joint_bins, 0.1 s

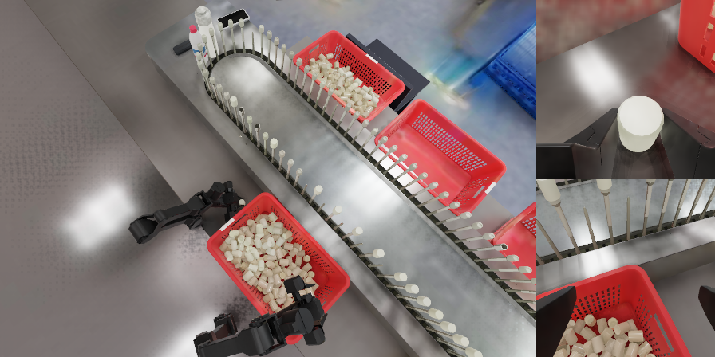R joints 0 83 114 -69 0 0, 356 -235 410, 78 0 -63, 0 -100 -1, 86. L joints 17 52 3 7 23 21, 240 239 30, 76 -17 -62, -23 -97 -1, 23. Camera 241 -93 1342, 12 29 -95, 93 -36 1

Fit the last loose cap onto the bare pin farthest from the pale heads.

128 128 128 128 128 128 255 132 124 141 108 125 151 0
